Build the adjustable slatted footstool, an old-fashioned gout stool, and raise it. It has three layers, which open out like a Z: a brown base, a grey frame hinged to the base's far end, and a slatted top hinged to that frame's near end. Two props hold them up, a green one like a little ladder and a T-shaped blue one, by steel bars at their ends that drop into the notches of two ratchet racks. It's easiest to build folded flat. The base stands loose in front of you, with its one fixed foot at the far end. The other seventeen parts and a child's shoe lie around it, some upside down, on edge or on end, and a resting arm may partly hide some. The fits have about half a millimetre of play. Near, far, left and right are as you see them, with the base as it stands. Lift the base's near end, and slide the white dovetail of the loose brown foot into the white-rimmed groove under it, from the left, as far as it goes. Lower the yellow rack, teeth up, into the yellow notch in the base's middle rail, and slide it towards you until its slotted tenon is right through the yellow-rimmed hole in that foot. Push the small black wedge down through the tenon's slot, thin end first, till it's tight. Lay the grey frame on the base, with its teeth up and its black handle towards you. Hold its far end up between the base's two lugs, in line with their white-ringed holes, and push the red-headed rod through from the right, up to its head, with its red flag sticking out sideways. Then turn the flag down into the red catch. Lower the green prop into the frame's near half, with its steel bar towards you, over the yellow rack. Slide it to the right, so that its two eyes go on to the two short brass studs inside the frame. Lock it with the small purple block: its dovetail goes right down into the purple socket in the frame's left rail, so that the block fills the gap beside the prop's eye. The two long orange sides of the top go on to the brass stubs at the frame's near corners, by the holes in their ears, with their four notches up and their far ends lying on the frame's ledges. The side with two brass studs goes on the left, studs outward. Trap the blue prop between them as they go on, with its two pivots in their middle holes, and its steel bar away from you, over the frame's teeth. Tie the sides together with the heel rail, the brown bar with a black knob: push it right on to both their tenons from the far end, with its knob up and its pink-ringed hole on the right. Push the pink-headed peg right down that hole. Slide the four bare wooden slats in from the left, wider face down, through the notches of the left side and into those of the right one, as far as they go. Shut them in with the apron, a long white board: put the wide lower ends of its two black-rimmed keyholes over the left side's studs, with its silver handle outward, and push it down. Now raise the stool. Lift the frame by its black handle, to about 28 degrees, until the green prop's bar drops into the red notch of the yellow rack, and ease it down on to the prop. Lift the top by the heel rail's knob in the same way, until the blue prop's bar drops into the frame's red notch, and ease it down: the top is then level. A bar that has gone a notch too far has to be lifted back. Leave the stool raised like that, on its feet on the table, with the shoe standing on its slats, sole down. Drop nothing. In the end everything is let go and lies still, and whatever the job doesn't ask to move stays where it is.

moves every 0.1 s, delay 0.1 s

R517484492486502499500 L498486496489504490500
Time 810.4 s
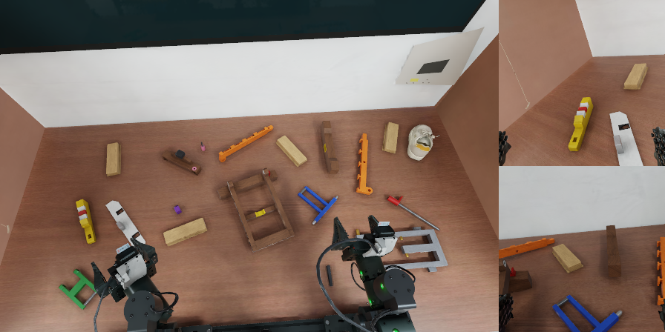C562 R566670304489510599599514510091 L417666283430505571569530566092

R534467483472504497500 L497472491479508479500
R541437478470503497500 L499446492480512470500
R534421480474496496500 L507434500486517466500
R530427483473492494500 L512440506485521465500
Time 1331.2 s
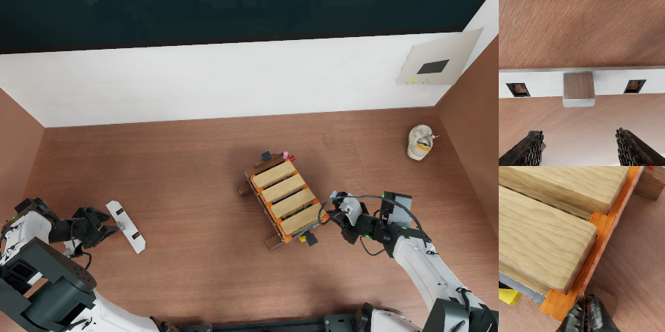C562 R556692313438563547560500580000 L392703310534586537432496573048

R499504498
R500503498
R500503498
R500503498
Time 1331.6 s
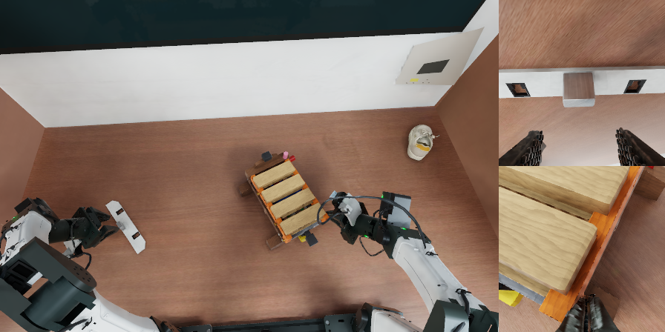C562 R556692313439563547561500579000 L392703310534586537432496573048

R500503498
R500503498
R500502499
hold
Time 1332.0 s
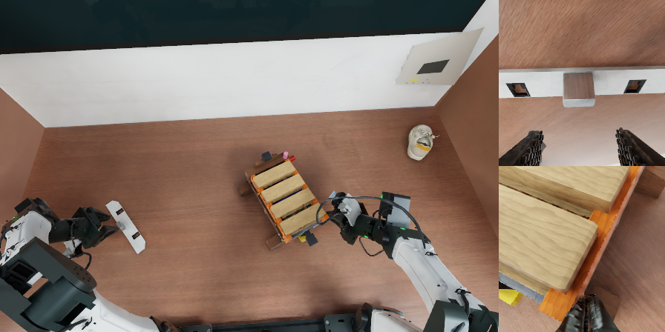C562 R556692313439564547561500579000 L392703310534586537432496573048

hold
hold
L501507502499501500500
L503515503499502499500
L504513502
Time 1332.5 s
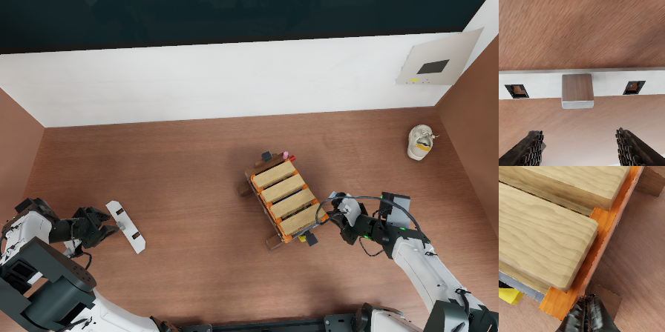C562 R556693313439564547561500579000 L392705310535586537432496573048

L505513502
L504511504499502500500
L504511504
L504508502
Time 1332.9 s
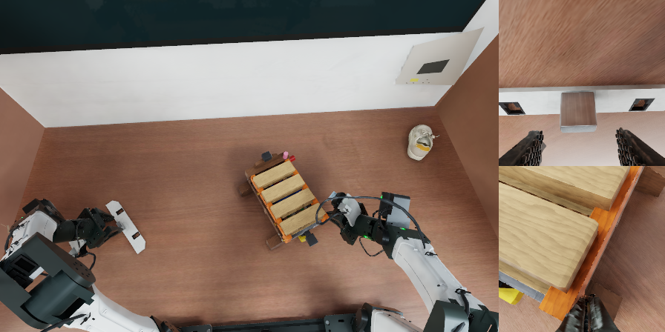C562 R556693313439564547561500579000 L393709311536586535433498574048

L503506502499501499500
L502506502
L502508503
L502508504
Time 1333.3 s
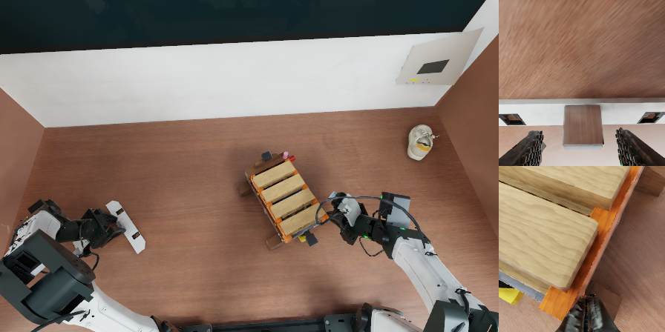C562 R556693313439564546561500579000 L394712311537586534433499575048

L504507503499501499500
L504505502
L503503502
L501499502
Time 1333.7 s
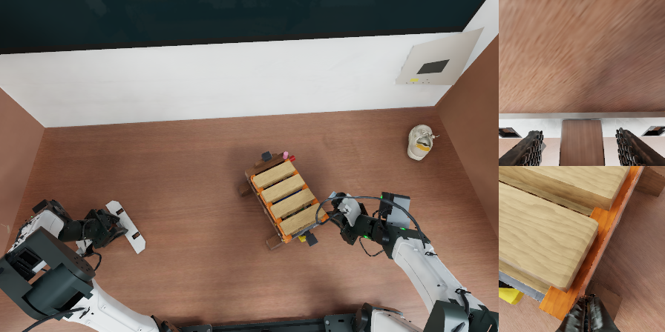C562 R556693313439564546561500579000 L395714312538586533434500575048

L500498502
L500498502
L500498503
L500498503
L500498502
L498498502
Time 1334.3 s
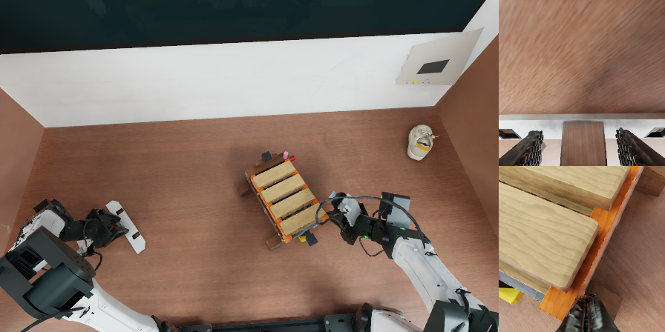C562 R556693313439564546561500579000 L395714312539586533434500575047

L498498502
L498498502
L498498501
hold
hold
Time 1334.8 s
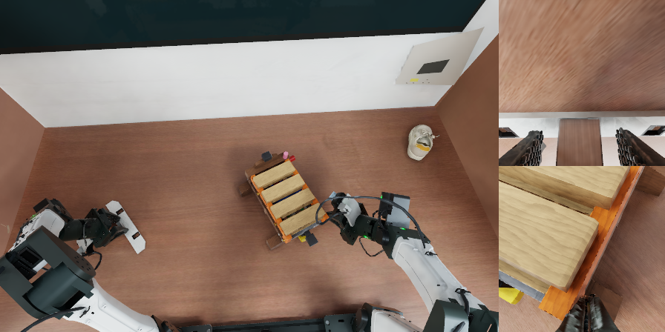C562 R556693312439565546561501579000 L395714312538586534434500575047

hold
hold
L500500500500500500460
L500500500500500500460
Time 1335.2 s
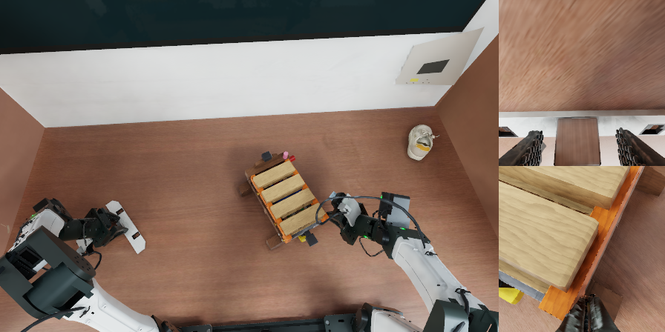C562 R556693312439565546561501579000 L394714312538586534434500575025

L500500500500500500476
L500500500500500500477
L500500500500500500477
L500500500500500500477
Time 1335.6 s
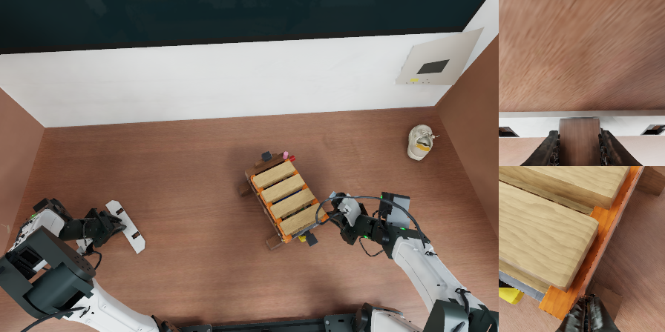C562 R556693312439565546561501579000 L394714312538586534434500575024

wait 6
L500484500
L500469500
L513461501508512507490
L526457504517524514490
L542458503523536518490
